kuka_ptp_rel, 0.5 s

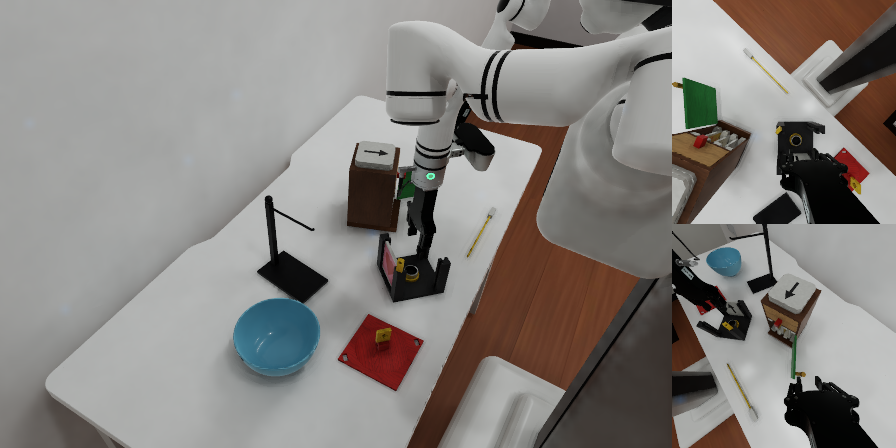R joints 59 57 -20 79 19 19 -113, 349 -294 138, 23 31 -92, 81 -58 1, 31. L joints -84 -109 157 68 -79 -66 53, 270 2 117, 1 0 -100, -72 70 0, 44. Camera 53 686 799, 37 -63 -68, -85 -52 1

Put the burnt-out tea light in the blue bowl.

R: PTP_REL {A1 0.04, A2 0.05, A3 -0.10, A4 -0.07, A5 -0.01, A6 0.14, A7 0.10}
R: GRIP(29.6)
L: PTP_REL {A1 3.17, A2 -5.80, A3 2.56, A4 -8.28, A5 1.73, A6 4.03, A7 4.40}
L: GRIP(44.3)
